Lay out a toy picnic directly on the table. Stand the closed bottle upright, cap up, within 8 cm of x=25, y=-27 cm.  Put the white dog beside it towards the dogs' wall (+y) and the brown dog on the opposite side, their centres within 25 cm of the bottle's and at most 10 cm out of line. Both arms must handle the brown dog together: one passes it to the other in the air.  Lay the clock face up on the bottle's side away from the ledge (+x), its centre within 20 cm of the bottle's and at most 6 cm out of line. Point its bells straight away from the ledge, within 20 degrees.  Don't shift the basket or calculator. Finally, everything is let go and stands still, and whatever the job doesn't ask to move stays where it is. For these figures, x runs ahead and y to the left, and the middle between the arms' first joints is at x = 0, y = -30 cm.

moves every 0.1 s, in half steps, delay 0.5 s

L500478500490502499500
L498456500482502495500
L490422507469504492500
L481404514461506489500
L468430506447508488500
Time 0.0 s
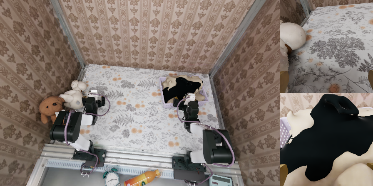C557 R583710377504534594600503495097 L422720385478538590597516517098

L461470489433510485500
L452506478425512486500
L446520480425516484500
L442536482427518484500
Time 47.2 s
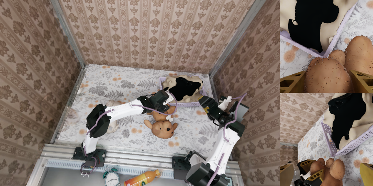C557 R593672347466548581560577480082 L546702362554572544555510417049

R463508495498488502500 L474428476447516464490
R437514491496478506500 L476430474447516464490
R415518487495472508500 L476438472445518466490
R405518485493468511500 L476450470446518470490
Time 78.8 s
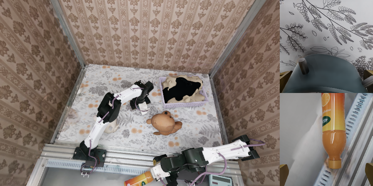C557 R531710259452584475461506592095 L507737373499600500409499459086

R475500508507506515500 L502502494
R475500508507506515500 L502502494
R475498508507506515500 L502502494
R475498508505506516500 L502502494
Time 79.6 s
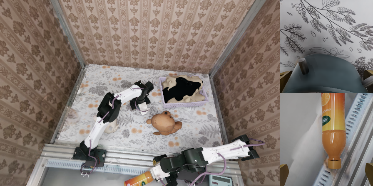C557 R531711259453584475461505592095 L507737373499600500409499459086

R475498510505506516500 L502500494
R475498510505506516500 L502500494
R475500508505506514500 L502500494
R475500508507506513500 L502500494
R475498508507506515500 L502500494
R475498510505506516500 L502500494
R475498508505506516500 L502500494
R475498508505506514500 L502500494
R475500508505506514500 L502500494
R464516505505506516500 L502500494498500498514
R454536502505504516500 L502500496498500498512
R442556498505504514500 L502500496498500498511
R433562493505504516500 L502500494
R425554492506502522500 L502490494
R423546490504502526500 L502480494
R427532490502504528500 L502470494
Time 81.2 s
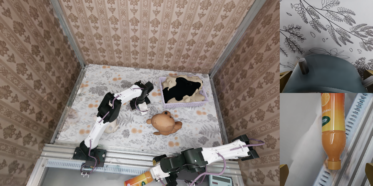C557 R531712259453585475461505592095 L507738373499600500409499459092

R431520491502504530500 L502462496
R437516491502504528500 L502454494
R441516492504506524500 L499450492
R445520494504506522500 L497450490
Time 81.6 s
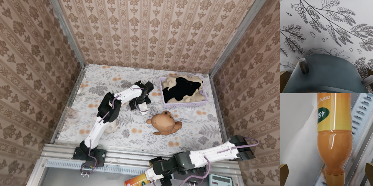C557 R527725258459588476461506592095 L507738373499600500409499459097

R450520496504506522500 L497448488
R452518498504508522500 L497426488
R456516497504508522500 L495408486
R460506499504508520500 L477398494498496498500
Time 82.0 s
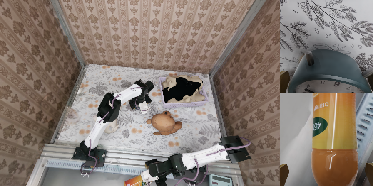C557 R521732256457587475459506591095 L507735374499600501409499459097

R468498502504508520500 L456404495500492498500
R472492506503508518500 L436410497500488498500
R476492506503508518500 L424406506508484493500
R480494506503508516500 L419406510513482491500
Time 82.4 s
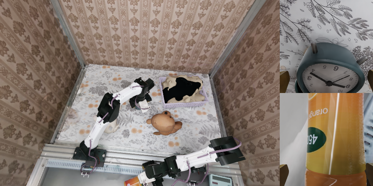C557 R518737255456586475458505591095 L508729374500600501409500459097

R481494508503508516500 L417416510515482489500
R483496507503508514500 L445436514515486489500
R485496507503508514500 L452442522517486489500
R485496507503510514500 L450442528521486486500
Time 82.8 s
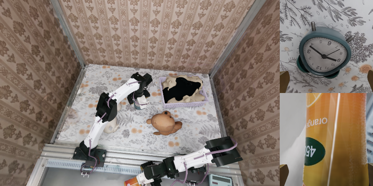C557 R516737254454585475458504591095 L503720377500600502411501455097

R485496507505510514500 L438438529523484486500
R483496507505508514500 L450438526521486486500
R483496507503508514500 L452432530525486486500
R483496507503508514500 L456438527523488486500
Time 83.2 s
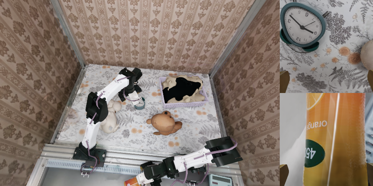C557 R515737254454585474458504591095 L489711379502600505416504446097

R483496507503508514500 L454442526521488488500
R483496507503508514500 L464446523521490488500
R483496507503508514500 L471448518519492488500
R483496507503510514500 L479452512517494489500
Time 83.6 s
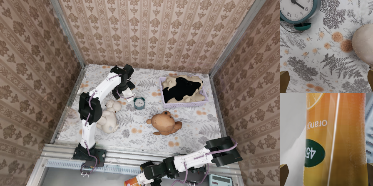C557 R515737254454585475458504591095 L479707383504599511422510438097

R483496509505510514500 L481452514517496489500
R485496509505508514500 L483454511517496489500
R485496507503508514500 L489454509517496491500
R485496507503508514500 L496456506515498491500
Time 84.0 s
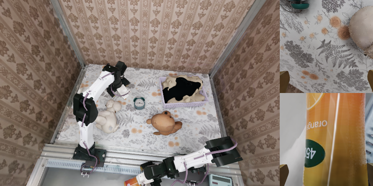C557 R515737254454585475458504591095 L471703386505599516427515434097

R485496507503508514500 L496458506515498491500
R485496507503508514500 L495458508515498491500
R485496507503508514500 L491456509515496491500
R482494505503508512500 L492456507515498491500
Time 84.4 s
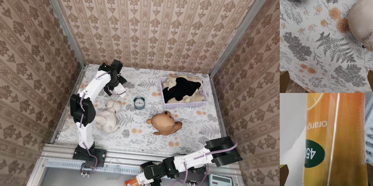C557 R515737254454585475458504591095 L466701388506598519429518431097

R480488504503506512500 L498458504515498491500
R482488501501504510500 L504460504513500491500
R486490499501502508500 L506462502513500491500
R488490499499502508500 L506462502513502491500
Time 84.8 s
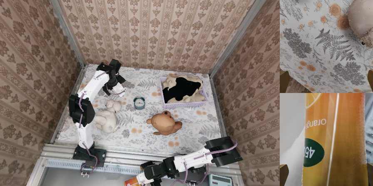C557 R515738254453585475458503591095 L465700389506598520431519430097

R488490499499502508500 L506462504513500493500
R490492499498502506500 L506462502513500493500
R490492499500502506500 L506462502513500493500
R490492499500502506500 L506462502513500493500
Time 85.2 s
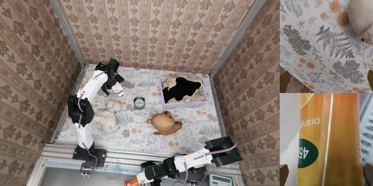C557 R515738255451584478460501592095 L463699390507597521432520430097

R490492499500500506500 L506462502513500493500
R490492499 L506462502513500493500
R490492499498500506500 L506468502512500493500
R490492499 L506480502506500496500
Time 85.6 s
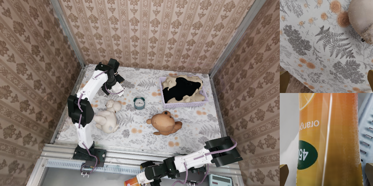C557 R514738255450584478461501592095 L463699390507597522432520430097

R490492499 L504496502
R492492499 L504506502
R492492499 L504506502
R492492499 L504506502
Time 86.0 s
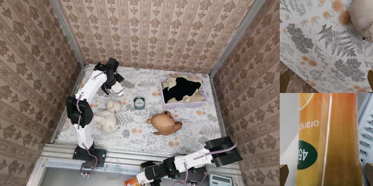C557 R514738255450584478461501592095 L463696390508596525432524431097

R494494498 L504506502
R494494498 L504506502
R494494498 L504506502
R494494498 L504506502
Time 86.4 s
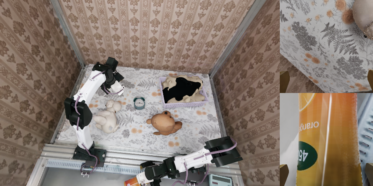C557 R514738255450584478461501592095 L464694390509596527432526432097

R494494498 L502506504
R494494498 L500506504
R494494498 L500504504
R494494498 L502504504
R496494498 L502504504
R496496500 L502504504
L500504504
L500506504
L500506502
L500506502
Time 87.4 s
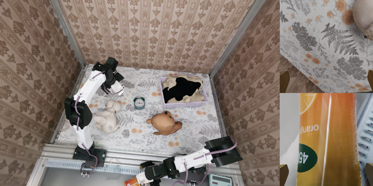C557 R514737255449583478461501592095 L464694390510596527432527432097

R500498500500500500460 L500506502
R500498500500500500460 L500506502
R500498500500500500460 L500506502
R500498500500500500460 L500506502
R500498500500500500460 L500506502
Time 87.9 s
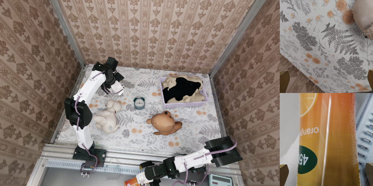C557 R513737255448583478461500592095 L464694390510596527432527432097

R500498500500500500460 L502506502
R500500500500500500460 L502504502
R500498500500500500460
R500474500
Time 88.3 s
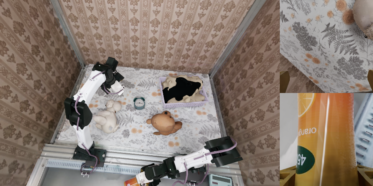C557 R513737255448583478461500592053 L464694390510596527432527432097

R500450500
R495404510502500498490
R479362516504498500490
R457338541510492499490
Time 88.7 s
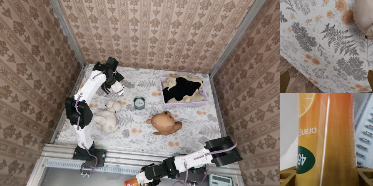C557 R513737255448583478461500592051 L464695390510596527432526431097

R457372535508492505490
R468388555514486497490
R486424557515480485490
R483428566519478481490
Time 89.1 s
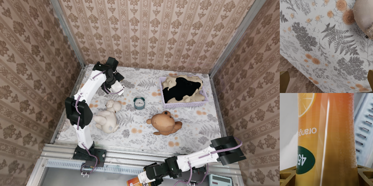C557 R517733257454586480461501592051 L464695390510596527432526431097

R469430569517478485490
R475442544511478491490
R478446550515478489490
R478448558517476487490
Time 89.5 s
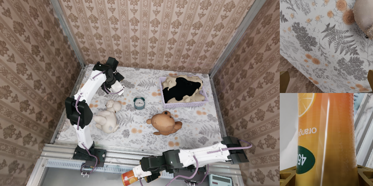C557 R512715265456588486462496592051 L464695390510596527432526431097

R471444572523478484490
R470444583527478482490
R479448586530476478490
R487460569527478480490
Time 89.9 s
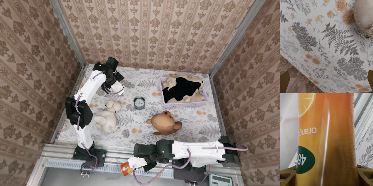C557 R509708276467594492456492590051 L464695390510596527432526431097

R498468574528478474490
R502470580532478467490
R501472564524482474490
R501474570528482474490
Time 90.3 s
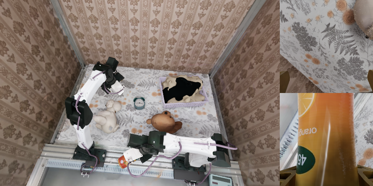C557 R505702287476597499449488585051 L464695390510596527432526431097

R508474574532480469490
R509476586535478461490
R509478594539478459490
R513480595541478457490
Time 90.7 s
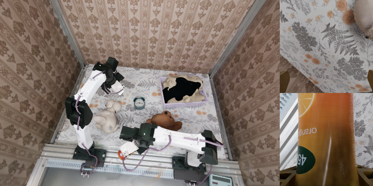C557 R502700298487599510440484578051 L464695390510596527432526431097

R519480595543476455490
R521478593544476452490
R521478595546476450490
R519474597546476450490
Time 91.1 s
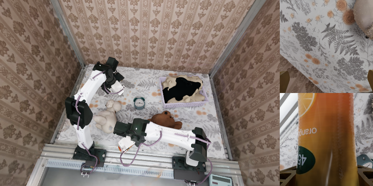C557 R500698308498597523431482570051 L464695390510596527432526431097

R520472599548478450490
R518470601550478450490
R516468601552476450490
R510474598551478454490
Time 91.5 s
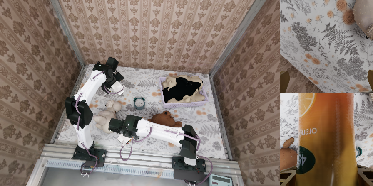C557 R499699320511591540422483560051 L464695390510596527432526431097

R507480594549478456490
R510494579543482461490
R513508567537486461490
R512514551532490467490
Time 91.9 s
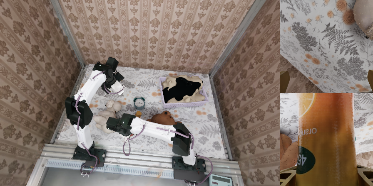C557 R500701331522579557413490549051 L464695390510596527432526431097

R509514541528492474490
R509502533524494478490
R508498529523498480490
R510496527521500482490
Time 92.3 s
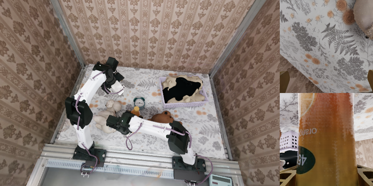C557 R499702341525567570408494539051 L464695390510596527432526431097

R514498525521500482490
R518500523519500481490
R518498523519500481490
R516496523519500481490
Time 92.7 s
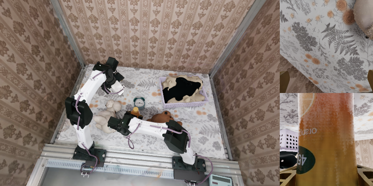C557 R499708344526562574406497535051 L464695390510596527432526431097

R518496523519500481490
R518494521517502481490
R518494521517502481490
R517494519515502481490
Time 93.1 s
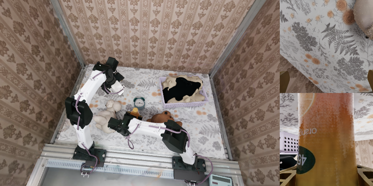C557 R499711345525561575406496535051 L464695390510596527432526431097

R517494519515502481490
R517494517513502481490
R517494517513502481490
R517494517513502481490
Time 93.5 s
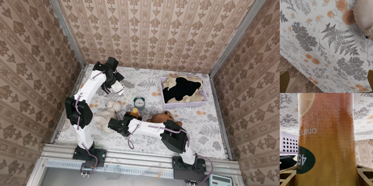C557 R499712345525560576406496534051 L464695390510596527432526431097

R517494517513502481490
R517494517513502481490
R517494515511502483490
R515494511507500487490
R513494507503500490490
R510494505503500492490
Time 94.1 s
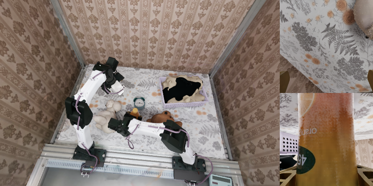C557 R499712345525559577406496534051 L464695390510596527432526431097

R510494503503500492490
R508494503503500492490
R508494503503500492490
R508494503503500492490
